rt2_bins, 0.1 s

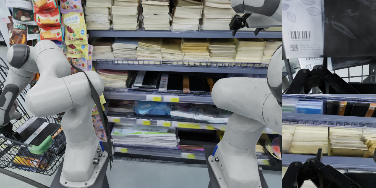R 352 -367 420, 51 -2 -86, 0 100 -2, 88. L 222 867 -191, 1 -13 -99, -34 -93 11, 76. Camera -527 -11 732, 81 10 -58, 9 -100 -5

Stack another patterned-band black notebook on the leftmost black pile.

0 128 128 128 128 128 128 0 130 128 128 128 128 125 35
